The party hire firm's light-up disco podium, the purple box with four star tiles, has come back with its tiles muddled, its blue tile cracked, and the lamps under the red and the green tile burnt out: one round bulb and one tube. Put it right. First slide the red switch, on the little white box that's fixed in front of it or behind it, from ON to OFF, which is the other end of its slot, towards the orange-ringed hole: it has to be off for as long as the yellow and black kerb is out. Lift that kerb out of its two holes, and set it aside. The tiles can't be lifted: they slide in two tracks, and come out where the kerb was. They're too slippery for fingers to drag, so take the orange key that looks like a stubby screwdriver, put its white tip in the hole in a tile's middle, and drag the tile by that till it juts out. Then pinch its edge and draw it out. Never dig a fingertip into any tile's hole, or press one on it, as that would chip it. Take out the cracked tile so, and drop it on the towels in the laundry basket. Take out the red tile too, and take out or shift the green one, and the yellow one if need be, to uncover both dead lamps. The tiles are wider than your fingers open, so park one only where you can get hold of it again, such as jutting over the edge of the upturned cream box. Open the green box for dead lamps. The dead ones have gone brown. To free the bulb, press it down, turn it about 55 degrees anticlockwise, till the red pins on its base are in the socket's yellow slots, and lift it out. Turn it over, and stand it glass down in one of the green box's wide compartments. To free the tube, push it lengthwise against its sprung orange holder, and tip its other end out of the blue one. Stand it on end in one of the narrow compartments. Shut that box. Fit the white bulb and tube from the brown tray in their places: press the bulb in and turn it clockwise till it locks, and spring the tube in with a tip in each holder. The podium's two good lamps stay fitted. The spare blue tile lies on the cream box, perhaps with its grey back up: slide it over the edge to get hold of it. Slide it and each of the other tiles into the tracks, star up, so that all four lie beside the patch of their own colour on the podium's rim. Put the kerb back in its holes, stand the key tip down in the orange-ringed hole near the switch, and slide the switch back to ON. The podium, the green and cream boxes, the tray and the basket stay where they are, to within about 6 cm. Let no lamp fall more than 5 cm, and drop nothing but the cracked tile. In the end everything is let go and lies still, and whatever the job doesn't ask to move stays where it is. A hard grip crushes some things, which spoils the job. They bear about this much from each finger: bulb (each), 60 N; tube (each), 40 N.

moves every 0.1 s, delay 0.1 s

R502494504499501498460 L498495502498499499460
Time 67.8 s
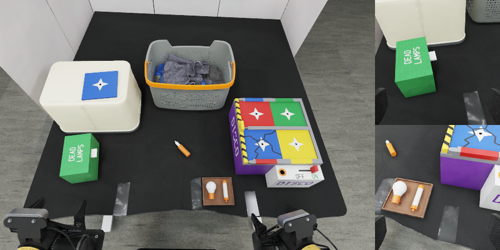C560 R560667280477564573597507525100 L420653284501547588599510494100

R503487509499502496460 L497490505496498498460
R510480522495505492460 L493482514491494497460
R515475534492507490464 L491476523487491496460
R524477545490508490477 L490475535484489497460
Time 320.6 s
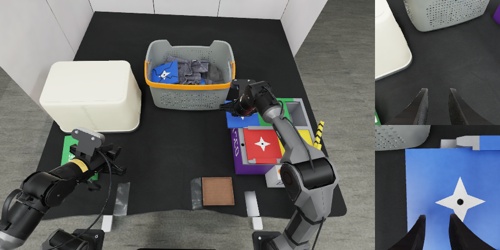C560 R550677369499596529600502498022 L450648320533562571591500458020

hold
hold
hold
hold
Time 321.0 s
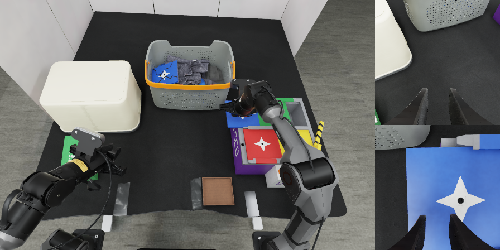C560 R549677369500596529600501498022 L450648320533562571591500458020

hold
R495488508504500501500
R490476515507500502500
R473476514507500503500
R458484509505500503500
R460514494497500500500
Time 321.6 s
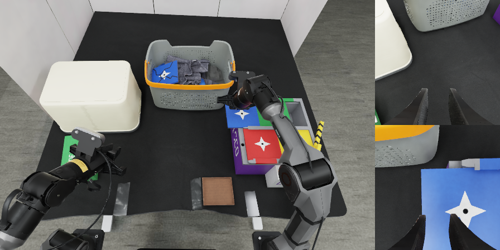C560 R544668374497593537600504498022 L450648320533562571591500458020

R468539481490500497500
R485544483489500496500
R495539489492500496500
R501529495495500498500
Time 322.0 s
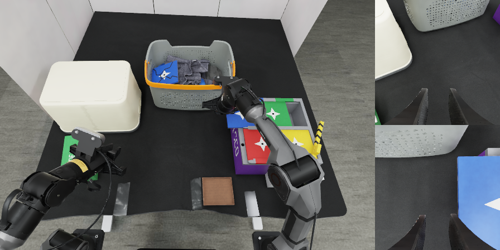C560 R534675370498595532600503498022 L450648320533562571591500458020

R502522500
R502520502
R502522502
R502519502
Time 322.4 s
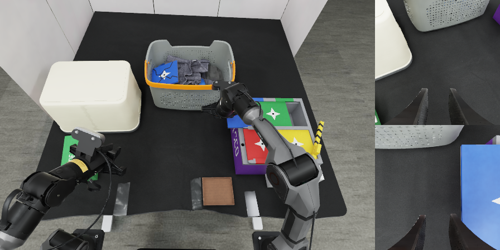C560 R534679369499595530600502499022 L450648320533562571591500458020

R501515502
R502511502
R502510501
R502510501
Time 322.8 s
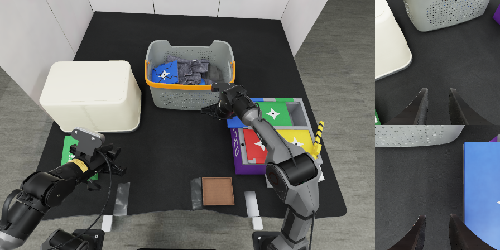C560 R534681369499595530600502499022 L450648320533562571591500458020

R502510502
R502508501
R502505501
R501502500
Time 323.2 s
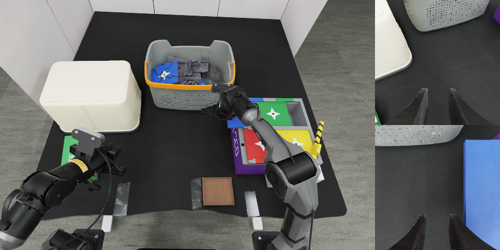C560 R534683369499596529600501499022 L450648320533562571591500458020

hold
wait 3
R504500500
R508500500
R513499500
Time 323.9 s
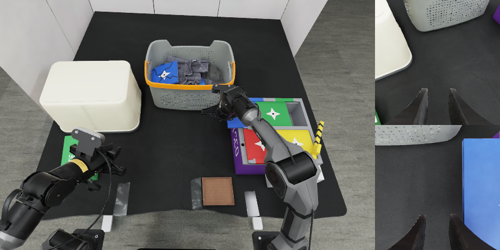C560 R535684369499596529600501498022 L450648320533562571591500458020

R515497501
R516495501
R519494501
R520494500
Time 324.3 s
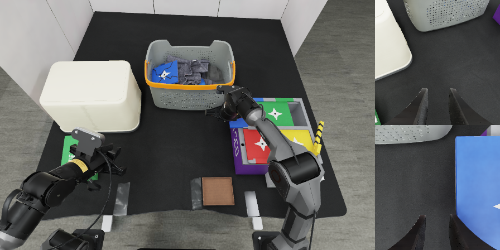C560 R539685369499596528600501498022 L450648320533562571591500458020

R520493500
R519493500
R519494500
R518495500
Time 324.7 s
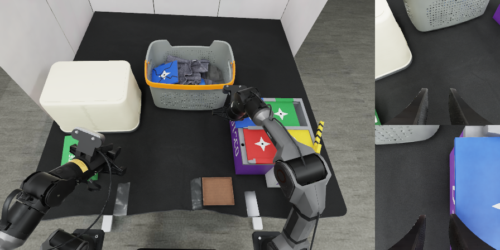C560 R545685369499596528600501498022 L450648320533562571591500458020

R518495500
R517495500
R519496500
R519496500
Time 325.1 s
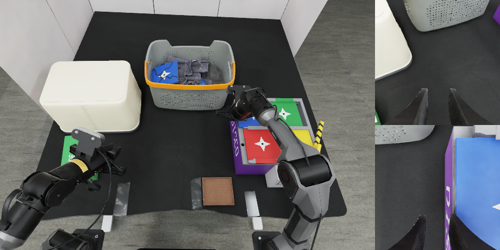C560 R547685369497596529600504499022 L450648320533562571591500458020

R518496500501502498500
R518496500500502497500
R518496500500502497500
R516493500500502497500
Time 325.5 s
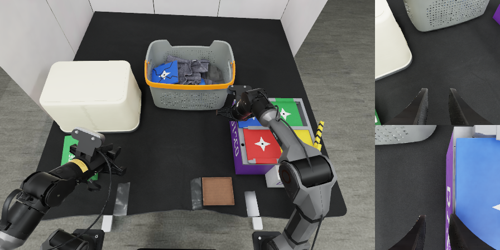C560 R547685369496596529600505500022 L450648320533562571591500458020

R514490500500502496500
R509483499500502497500
R505474500501502497500
R499475500
R493479500
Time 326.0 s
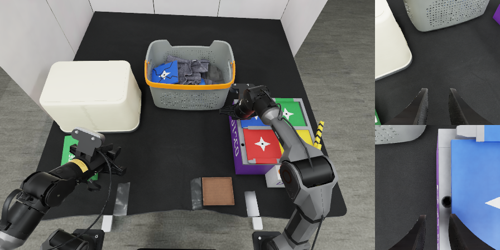C560 R551682369500596528600501498021 L450648320533562571591500458020

R492486499
R492490498
R491491498
R491491499
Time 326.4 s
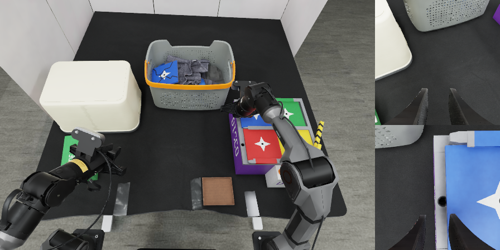C560 R552679369501596528600500497021 L450648320533562571591500458020

R491491499
R491491499
R492493499
R495496499
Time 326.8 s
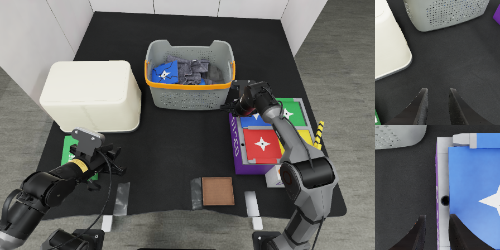C560 R550678369500596529600500497021 L450648320533562571591500458020

R498498499
R499500500
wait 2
R499506500
R498511500
R497517500
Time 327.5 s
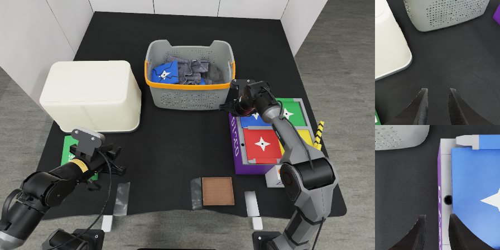C560 R550677369500596529600501497021 L450648320533562571591500458020

R497522501
R497520502
R498518502
R499514501
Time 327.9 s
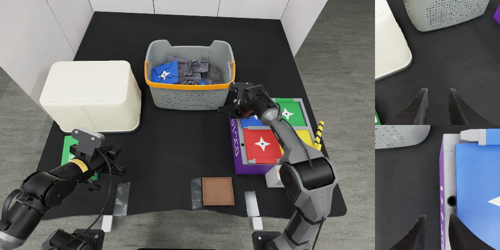C560 R549680369499595530600501497021 L450648320533562571591500458020

R499512501
R500511501
R500510500
R504510501
R508509501
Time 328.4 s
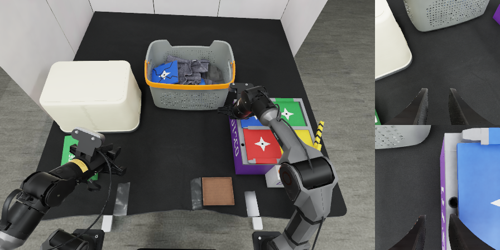C560 R549682369499595530600502497021 L450648320533562571591500458020

R511508501
R513506501
R512505501
R510504501
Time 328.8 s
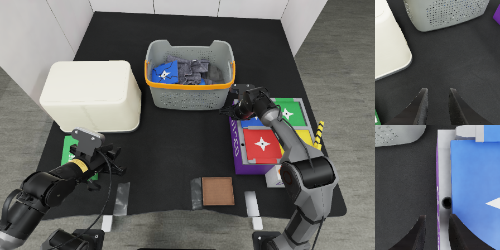C560 R551683369500595530600501497021 L450648320533562571591500458020

R509504500
R508504500
R507504500
R506503500
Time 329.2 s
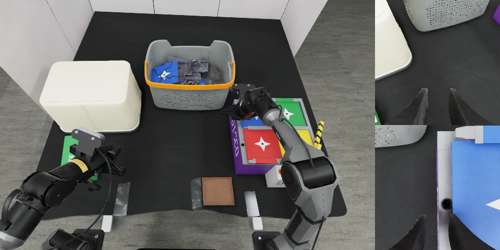C560 R551683369499595530600502498021 L450648320533562571591500458020

R498501499
R493500499
R493500499
R495490499
R497482499
R500483499
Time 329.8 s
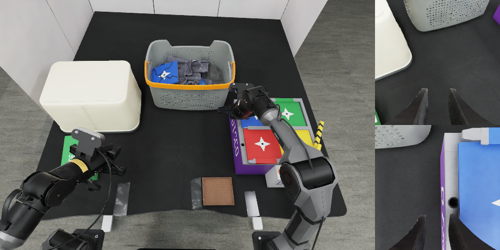C560 R549681369499595530600502497021 L450648320533562571591500458020

R501489499
R502495499
R502497499
R501498500
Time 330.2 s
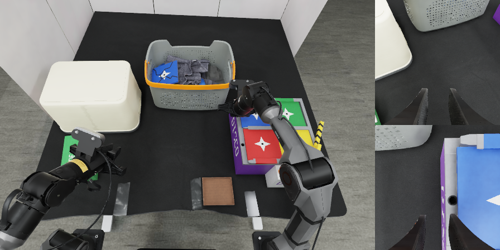C560 R548677369499596529600502497021 L450648320533562571591500458020

R501498500
R501498500
hold
hold
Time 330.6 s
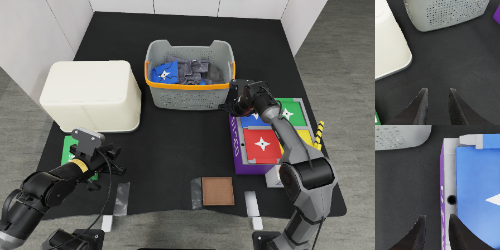C560 R549677369500596529600501497021 L450648320533562571591500458020

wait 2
R500505501
R501510501
R501516501
R501522501
R502519502
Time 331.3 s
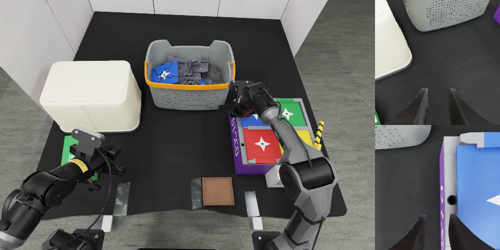C560 R549679369500596529600501498021 L450648320533562571591500458020

R502516502
R502512502
R502510501
R502509501
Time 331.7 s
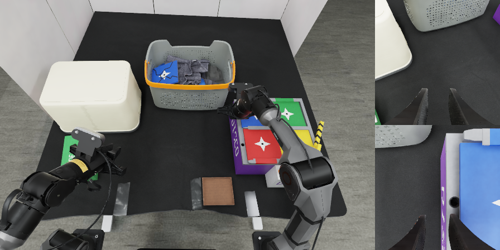C560 R548681369499595530600501498021 L450648320533562571591500458020

R502509501
R505509501
R509508501
R512507501
R514506501
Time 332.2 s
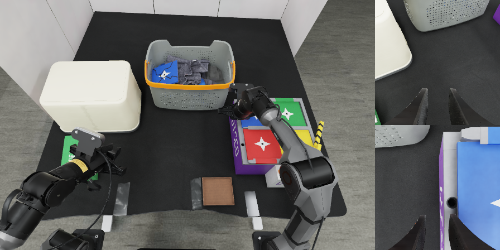C560 R550682369500595530600501498021 L450648320533562571591500458020

R513504501
R511503501
R507503500
R504502499
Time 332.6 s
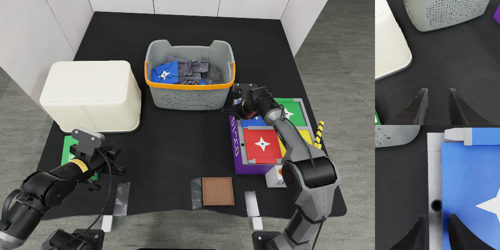C560 R554683370500595530600500498021 L450648320533562571591500458020

R502503498
R502503498
R502503498
R502502498
R497502498
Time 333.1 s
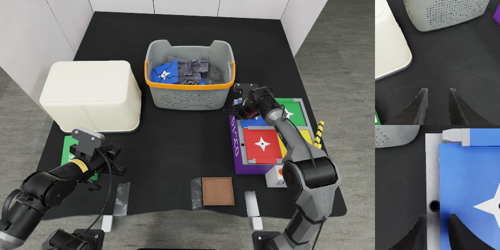C560 R554683370500595530600501498021 L450648320533562571591500458020

R491502498
R485497497
R480493497
R483485498
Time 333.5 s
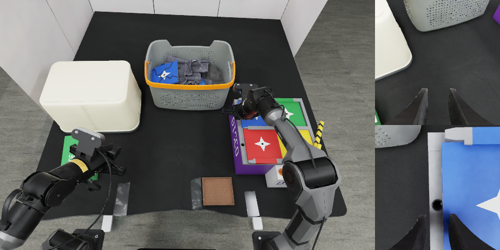C560 R552682369499595530600502497021 L450648320533562571591500458020

R490479500
R497484501
R499490500
R498495500
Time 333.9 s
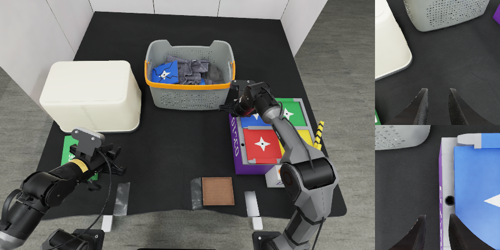C560 R549678369499596529600502497021 L450648320533562571591500458020

R498496501
R498496501
R498496501
R498497501
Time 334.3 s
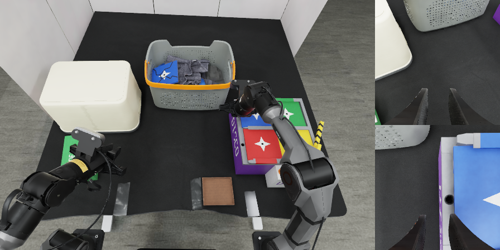C560 R549677369499596529600501497021 L450648320533562571591500458020

R498498501
hold
hold
hold
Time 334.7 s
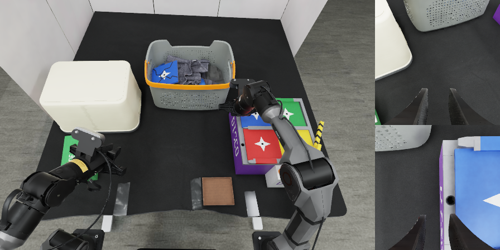C560 R549676369500595530600501497021 L450648320533562571591500458020

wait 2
R500506500
R500511500
R501515500
R501516501
R501514502
R501512502
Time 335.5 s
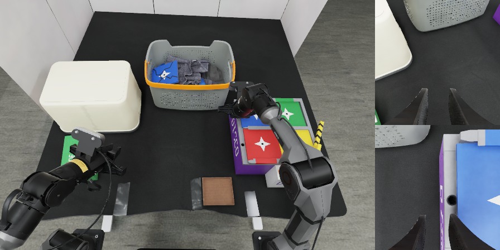C560 R549680369500596529600501498021 L450648320533562571591500458020

R501509502
R502509501
R502510501
R502510501
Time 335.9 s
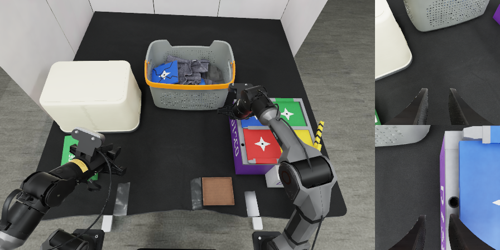C560 R549682369500596529600501498021 L450648320533562571591500458020

R501507502
R501505502
R501503501
R502502501
